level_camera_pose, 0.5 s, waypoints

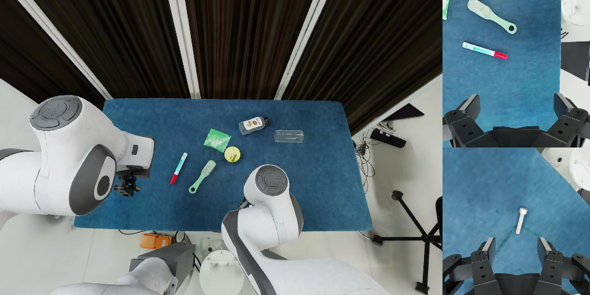R 111 776 103, 1 100 3, -74 3 -67, 50. L -232 592 145, 1 100 -3, -5 -3 -100, 85. Camera 894, 0 94 35, 100 0 0
R528694276501600503426503433050 L442648286501600497495497400085

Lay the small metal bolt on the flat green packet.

R527707275500600500413500450050
